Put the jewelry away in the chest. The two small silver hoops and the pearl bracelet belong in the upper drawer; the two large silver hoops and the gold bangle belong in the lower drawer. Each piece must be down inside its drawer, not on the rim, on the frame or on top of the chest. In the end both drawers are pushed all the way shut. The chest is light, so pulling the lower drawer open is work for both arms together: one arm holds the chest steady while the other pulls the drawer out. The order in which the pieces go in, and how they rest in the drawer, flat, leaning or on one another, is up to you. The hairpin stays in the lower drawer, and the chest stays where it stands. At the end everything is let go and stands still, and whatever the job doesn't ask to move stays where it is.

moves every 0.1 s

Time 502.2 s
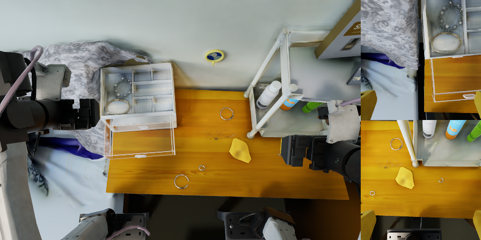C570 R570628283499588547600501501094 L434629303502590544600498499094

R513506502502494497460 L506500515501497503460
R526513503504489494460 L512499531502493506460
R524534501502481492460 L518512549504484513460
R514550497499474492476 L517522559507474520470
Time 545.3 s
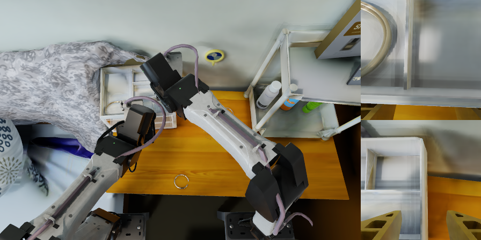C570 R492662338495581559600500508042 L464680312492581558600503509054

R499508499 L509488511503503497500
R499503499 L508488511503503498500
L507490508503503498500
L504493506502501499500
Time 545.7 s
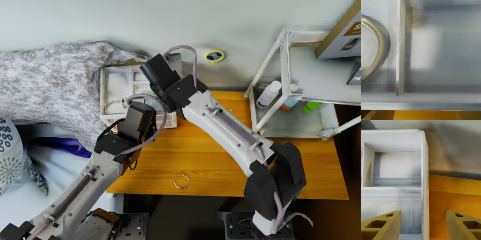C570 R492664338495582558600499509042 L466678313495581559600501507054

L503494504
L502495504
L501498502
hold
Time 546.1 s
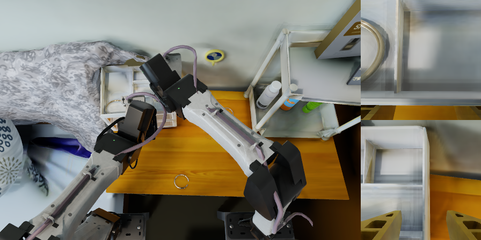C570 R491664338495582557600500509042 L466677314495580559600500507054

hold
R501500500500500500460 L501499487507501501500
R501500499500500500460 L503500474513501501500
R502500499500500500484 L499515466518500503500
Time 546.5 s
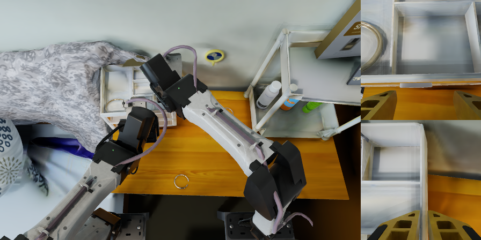C570 R492664338496582558600499508006 L469674313500571570600497504054

R500500499 L494534465518498504500
R500502499 L488556472515496506500
R500505498499500500500 L484566477514495507500
R500505498 L482561484508495509500
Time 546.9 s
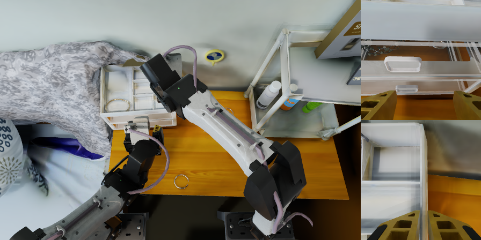C570 R492664338496582558600499508006 L471683310502547588600491503054

R500504498 L480557484501495511500
R500505498 L482538492497497510500
R500504498 L484526497495498509500
R500505498 L487516502495499506500
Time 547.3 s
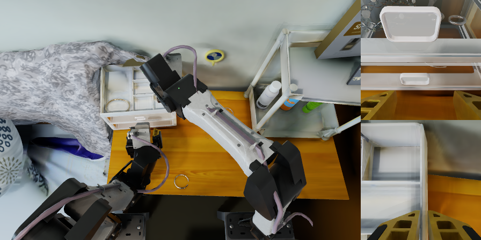C570 R492664338496582558600499508006 L468692311496544590600497506054

R500505498 L489511507495500504500
R501504498 L494507511496501503500
R501504498 L497505512497502502500
R501504498 L498509504496502502500
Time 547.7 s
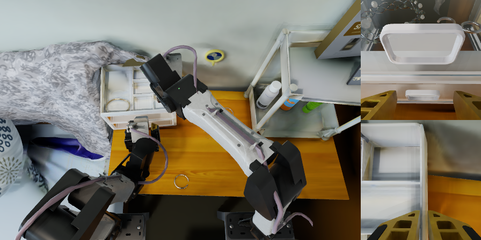C570 R492664338496581558600499508006 L466693316494545589600500507054

R501504498 L498507500497502501500
R501504498 L499504499
R501504498 L499504499
R501504498 L499504499
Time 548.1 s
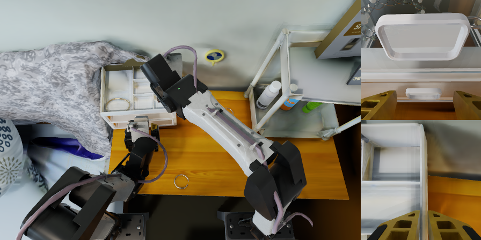C570 R492664338496581558600499507006 L466694316495546589600500506054

R501504498 L499503499
R500504497 L499503498
R500504497 L499502498
R500504498 L499502498
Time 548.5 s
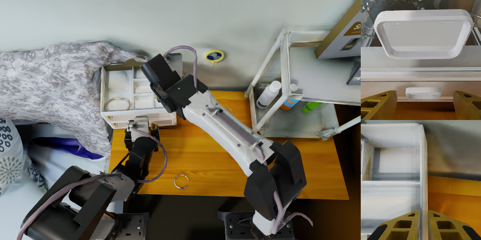C570 R492664338497581558600499507006 L466694316495546588600500505054

R500504497 L499502498
R500504497 L499502498
R500504498 L499502498
R500504498 L499502498
R500504497 L499502498
R500504497 L499502498
R500504498 L499502498
R500504498 L499502499499500500464
R500504498 L499502498499500500464
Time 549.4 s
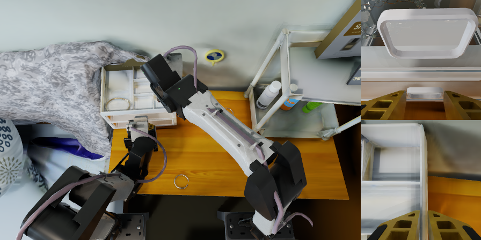C570 R492664338496581559600499507006 L466694316495547588600500505034

R500503498 L500501498500500500483
R500503498 L500501498500500501487
R500504498 L500501498500500501487
R500503498 L500501498500500501487
R500503498 L500501492498499501490
R500503498 L500501485496499501490
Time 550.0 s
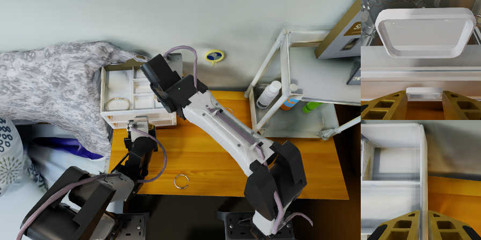C570 R492664338496581559600499507006 L466694316495548588600500505032

R500503497 L499501477494498500490
R500503497498498499496 L500500473493498500490
R500503496 L500500469492498500490
R500503496 L501500466491499499490
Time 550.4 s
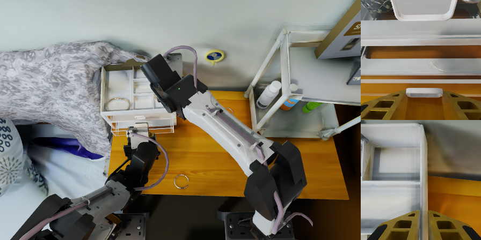C570 R492664338496581559600499507006 L466694307495556583600500506033

R499503496 L501500464491499499490
R499503495 L501499464492498499490
R499503495 L501499465492498499490
R499503495 L502498466492498499490
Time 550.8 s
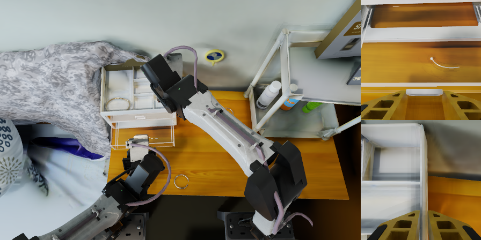C570 R492664338496581559600499507006 L467694296496564576600500505033

R499503495 L503498467491497499490
R499503494498497499496 L503498467490497499490
R500503494498497499496 L503497470491497498490
R500503494498497499496 L503496472492497498490
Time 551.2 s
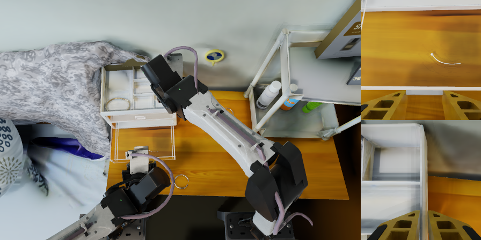C570 R492664338496581559600500507006 L468694283496574567600501506033

R499503494498497499496 L503496483495498498490
R499503495498497499496 L502496494498497498490
R499503496 L501497497
R498503496498498499496 L500497498
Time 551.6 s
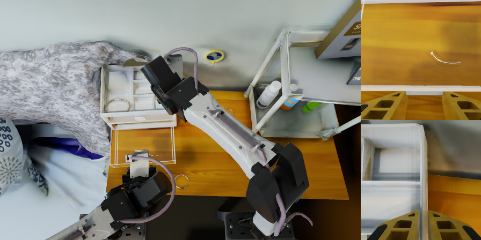C570 R492664337496581559600500508006 L468694280495576565600501506033

R498503496498498499496 L501497498
R499503497 L500497499
R499503498 L500497499
R499503498 L500498500
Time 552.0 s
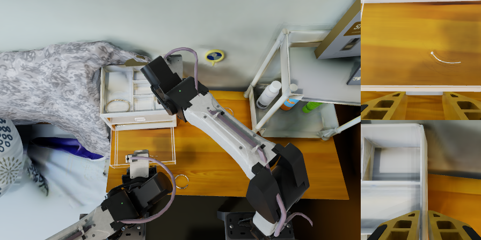C570 R492664337496581558600500508006 L468693280495577564600501507033

R499503498
R499503498
R499503498
R499503499
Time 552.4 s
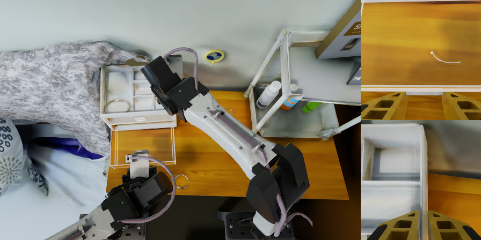C570 R492664337495581558600500508006 L469693279495577563600500507033

R499503499
R499503499
R499503498
R499500503499500499540 L499500500501500500516
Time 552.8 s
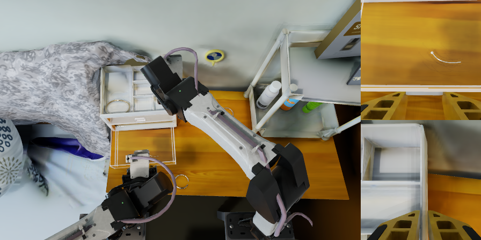C570 R492665336496582557600499509014 L468694279495578563600501508034

R498498507499502500540 L499500500501500500516
R496486513502503501529 L507491489509501499512
R493476514504502503507 L515482478517502498500
R494464512505502503500 L513461482520510502475
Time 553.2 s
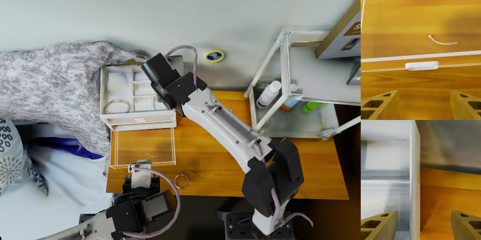C570 R494667337499585553600496508050 L469693273495576565600506502048

R493454511506502504500 L510441496520515503474
R494444511508502505500 L506431516515525508487
R495438511510502506500 L500432528510534516500
R509447509507498505500 L488443538501542530500
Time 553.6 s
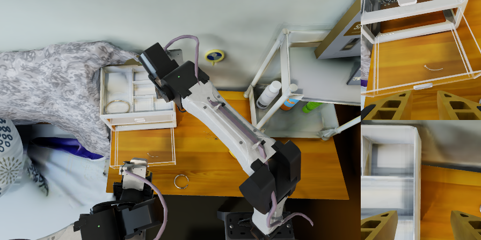C570 R494659335499587549599496509050 L469674275505564577599505490022

R524459507504494503500 L487453542492550539500
R541480501497486499471 L486457553483558543500
R554491498493480497471 L486453565478565542500
R554507493491476496487 L486454578474571541500
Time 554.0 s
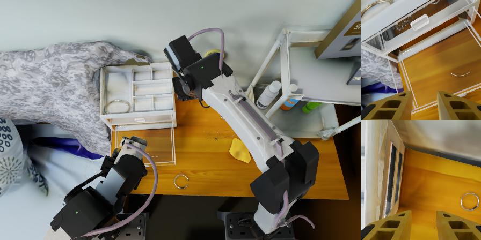C570 R506661333498593537598494520022 L462664285500572569591529470022

R546519492491473497500 L484455588472575540500
R543525492493476498500 L480457596471576537500
R543525497496479499500 L476458602471575535500
R542525500494478497500 L475468596470571530500
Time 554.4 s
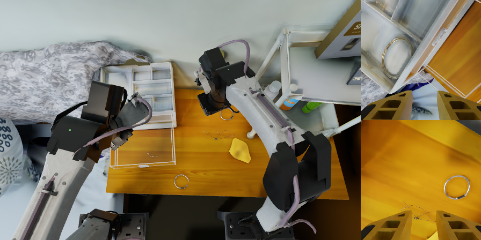C570 R526680325497599512590497544022 L455653308496593537552534421022

R540526503491474495500 L476478586470566525500
R528530507493476495500 L483501564475550514500
R520538507494480495500 L490519541482534506500
R509532509499487497500 L496526519491520502500
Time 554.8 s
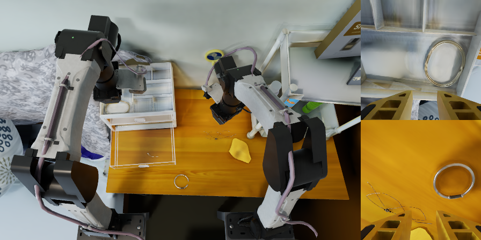C570 R536694322500600495578504562022 L449655327491599509510510401022

R503525515505493499500 L499528511498513500500
R501510517507497500500 L501520505500509499500
R502499516507499499500 L501513499498507499500
R501492518508501500500 L501504500500506498500
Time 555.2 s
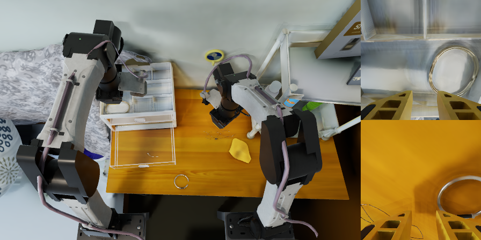C570 R536701321500600493575505566022 L449660329490599508505508400022

R501490518508501500500 L501503501501505498500
R501490518508502500500 L501503501501504498500
R501490518508502499500 L501502501501504498500
R501490516507502499500 L502500500500504498500
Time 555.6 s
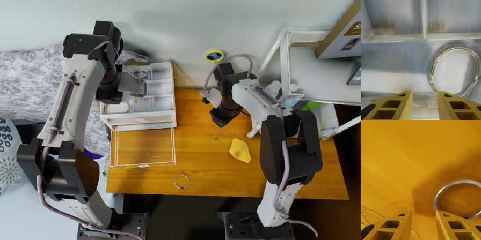C570 R536701322500600494575504566022 L449661329490599508503508400022

R501490513506501499500 L503499500501503498500
R501490512505501499500 L503499500
R501491510504501499500 L502499500
R500493506503501500500 L501497499
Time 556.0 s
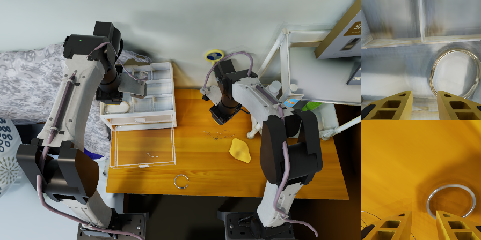C570 R536700325500600498575502566022 L449662329492599508500508400022

R500496502 L501497500
R500497501 L500498500
R500497501
R500497501
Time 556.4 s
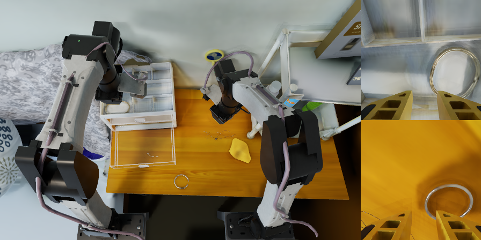C570 R537700325500600499575501566022 L449661329492599509500509400022

R500497500
hold
hold
hold
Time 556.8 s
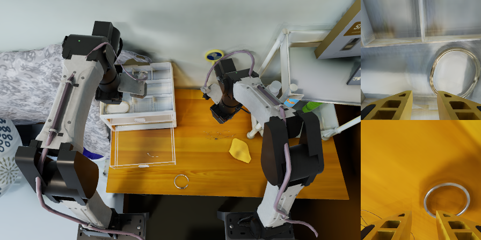C570 R537699326500600500575500566022 L449661329492599509500509400022

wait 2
R500508500 L500507499
R501515500 L501514498
R502520496497500498500 L501517497
R504525488494500498500 L501517497
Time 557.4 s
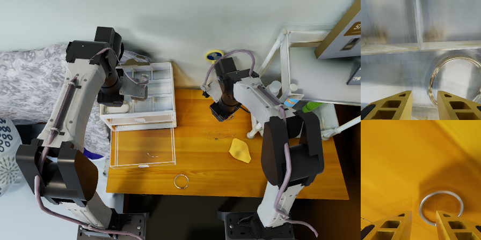C570 R536699328499600504575499566022 L449665329492599509500509400022

R504529483491499497500 L501514497498500500500
R505532480489499497500 L501512496
R505531480489499497500 L501511497497500500500
R505530480489499497500 L501515496495500500500
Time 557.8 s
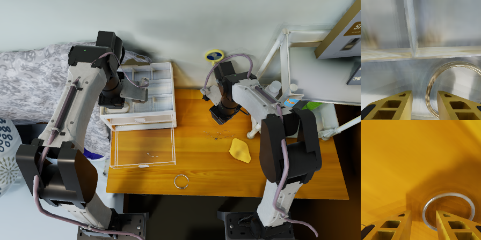C570 R537703326500600500575500566022 L449668328492599509500509400022

R504525483491499497479 L501514496495500500478
R504521486492499497479 L501514496495500500478
R502521485492499498495 L501514497495500500495
R502521485492499498500 L501514497495500500500
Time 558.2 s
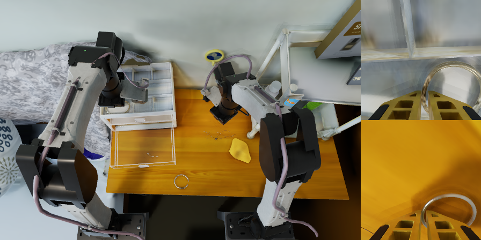C570 R537704326501600499576500566003 L449668328492599509500509400005

R502521485492499498500 L501513497495500500500
R503521485492499498500 L501513497495500500500
R501504493496499499498 L501499500498500500496
R499487500500499500498 L501485502501500500496
R498478502 L502475504
R497470504 L502465506
R496467509504499502498 L502464508504500500496
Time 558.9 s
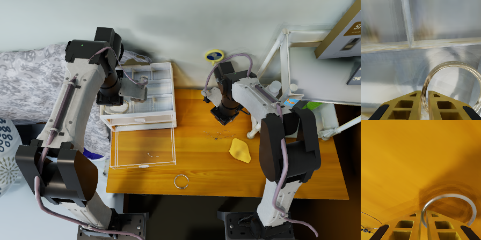C570 R538701323502600494575502566003 L449663327492600506500506400005

R496467510506500502498 L502469508504499500496
R496472510506500502498 L501479508504500500496
R496476510506499502498 L501486507504500500496
R496480509506499502498 L501489506503500500496
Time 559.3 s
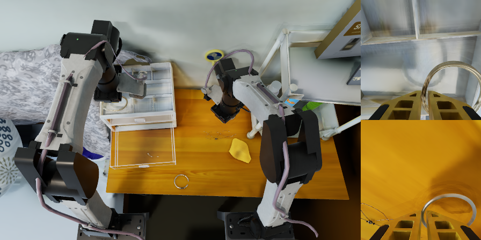C570 R538699324502600495575502566003 L449660327492599507500507400005

R496481508506499502498 L501489506503500500496
R496481508505499502498 L501489506503500500496
R496481507505500502498 L501489506504500500496
R497484507505500502498 L501491504503500500496
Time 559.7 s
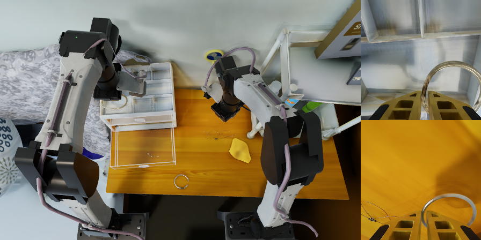C570 R538696325502600498575500566003 L449658328492599508500508400005

R497490504503500501498 L501495502
R498496502 L501496501
hold
hold
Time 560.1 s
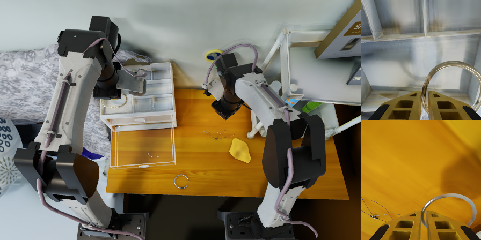C570 R537693326501600500576499565003 L449657329492599509501509400005

R500502499
R500502499
R500502499
R500502499
R500502499
R500502499
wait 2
L501496497502499500496
L502493494505498499496
L504486488508497499496
L506479482512496498496
L511477469520494497496
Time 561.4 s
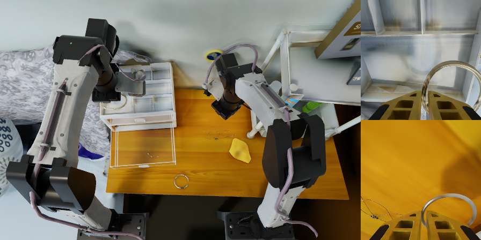C570 R537693326501600500576499565003 L450654326493598518505519402005

L516480458526493496496
L517497448526493496496
L514512448525493496496
L509539454514494498496
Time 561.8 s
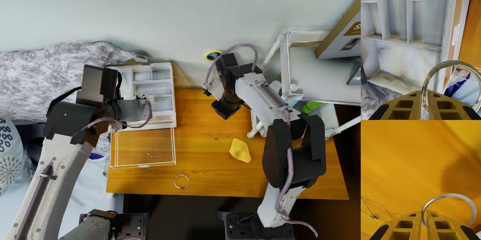C570 R537693326501600500576499565003 L456651312499587549511549413005

L506555461506494500496
L504567473493495501496
L502571478484495502496
L496569483478493501496
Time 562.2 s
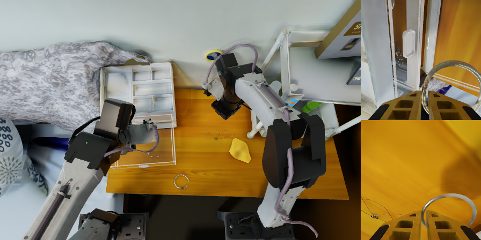C570 R537693326501600500576499565003 L458671303497591542514542411005

L492571482473492501496
L488561482476492500496
L487552481479492499496
L491540486488495498496
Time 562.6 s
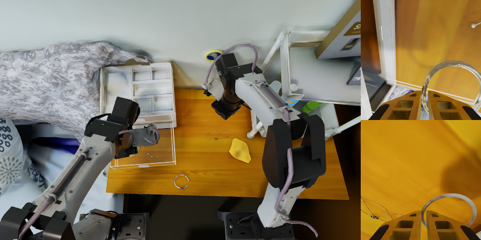C570 R537693326501600500576499565003 L454689299492598518521519404005

L496534490494497498496
L498524490497499498496
L499515490497499499496
L499510491497499499514
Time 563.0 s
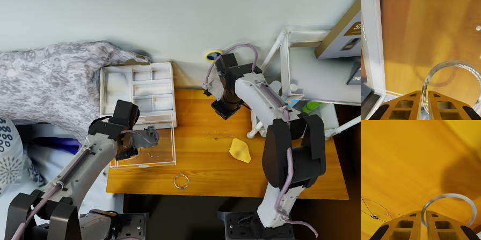C570 R537694326501600500576499565003 L454694298492598516522517404006

L499509492498499499512
L499508493498500499508
L498508492
L498506494
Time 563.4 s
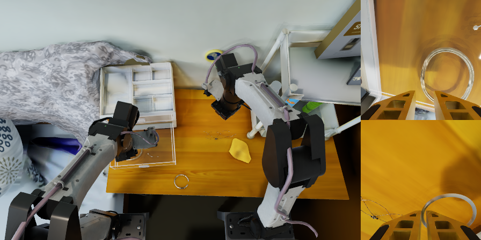C570 R537694326501600500576499565003 L454695297493599514523516404016

L499504496
R498497497502498501498 L504487497504494497500
R495495494504497503498 L508471495508488495500
R491488487507496505498 L508447492515478491500
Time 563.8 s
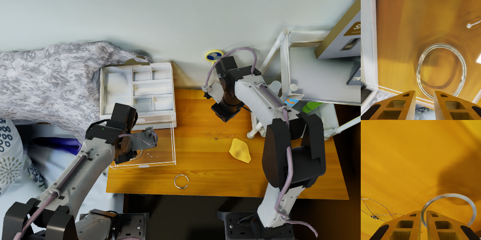C570 R537696324501600498576501565003 L454692295494598517530518406016

R486476487513494508498 L508431491520472488500
R472462478519486510498 L503438495523465484500
R462458468523480511498 L499449501524461480500
R451461459522473510498 L488460497522459478500
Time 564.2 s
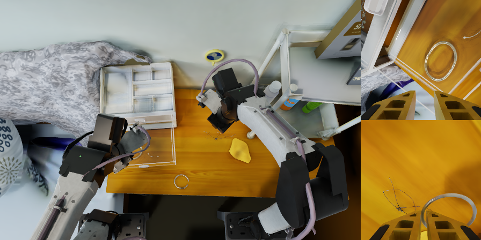C570 R531689317493599513570496572003 L454676292500594535557529423016

R447466458520469508498 L478468490519458477500
R443473461516467503498 L473478477513457477538
R441478464512466499498 L474485468507458477538
R438484471508465494498 L476497459501459478518
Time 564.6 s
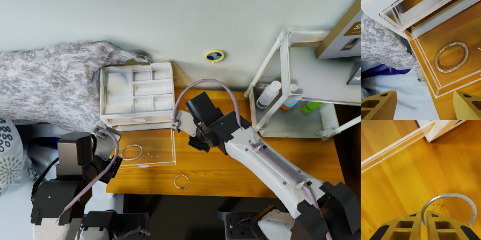C570 R509681301479595522537487592003 L443666284499586551593520468053

R437486477507466490498 L478504456498460479500
R435493487505467489498 L485507463497467483500
R435501490504468488498 L491508473498475487500
R443517495499478489498 L497505487499487492500
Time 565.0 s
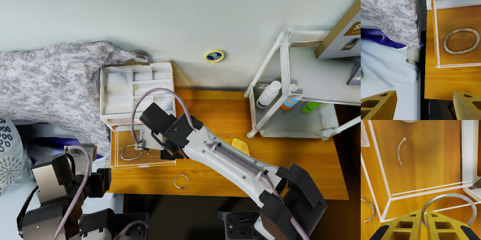C570 R489682295484598514505487599003 L437668273495588547600504501054

R447528498495488490498 L500502494500494495500
R461531502494495492498 L502500498
R469530502496497495498 L502500498
R480522502 L502500497
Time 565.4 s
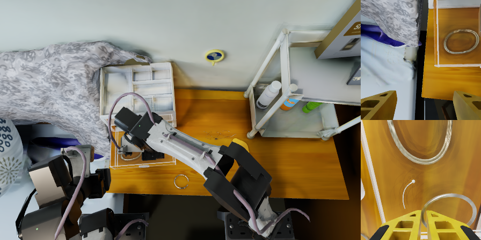C570 R476696294496600503493497600003 L437669272497588547600500506054

R485517502 L501500497
R489507502502500503498
R492502500
R495500499501499501514
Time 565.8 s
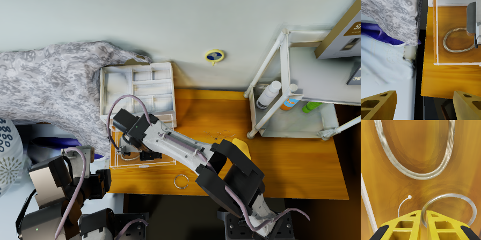C570 R474699295496600504493496600005 L437669271497588547600500507054

R495500498501499501514
R495500498501499501510
R495500498
R496500499
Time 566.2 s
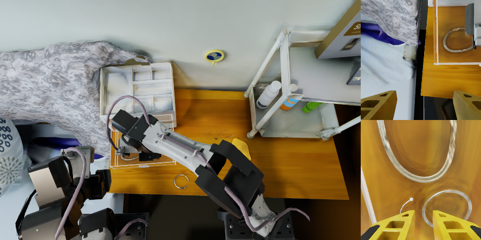C570 R474699294495600504493496600016 L437669271497588547600500507054

R498500500
R503486505
R508472509
R517449510501502502500
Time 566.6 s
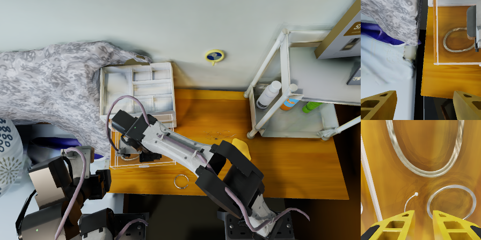C570 R475697293498600502493498600016 L437669271497588547600500507054

R521430510503503505500
R530426494503513506500
R532431477503521506500
R536462456500525503506
